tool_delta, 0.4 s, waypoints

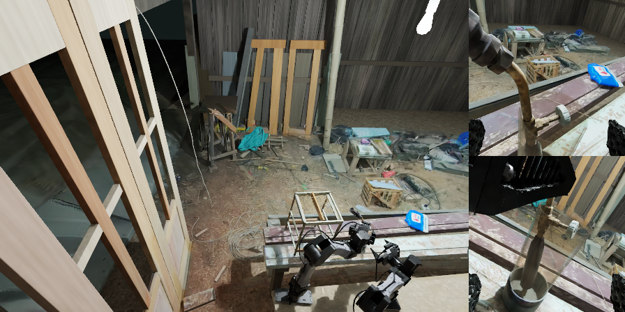R 827 1256 841, -29 9 95, 87 -40 30, 93. L 761 1207 923, 60 12 79, 80 -16 -58, 89. Camera 1453, 0 59 81, 100 0 0

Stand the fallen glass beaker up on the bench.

R500500500500500500501 L500493489502499498501
